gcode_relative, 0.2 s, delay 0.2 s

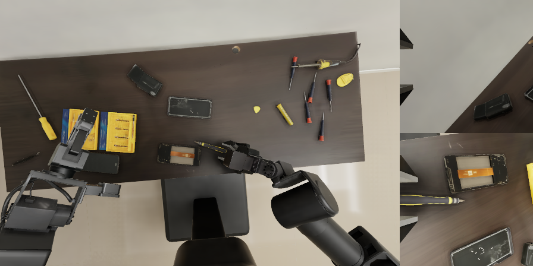R 213 -81 58, 21 54 -82, 93 -37 -1, 44. L 350 260 276, 89 -27 -37, -10 68 -73, 44. Camera 297 4 714, -1 -1 -100, -9 -100 1

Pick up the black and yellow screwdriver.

T1 G91 G1 X-0.5 Y-0.9 Z0.0 A0.0 B0.1 C0.0 S43.9
T2 G91 G1 X-0.1 Y0.7 Z0.3 A0.0 B0.0 C0.0 S43.9
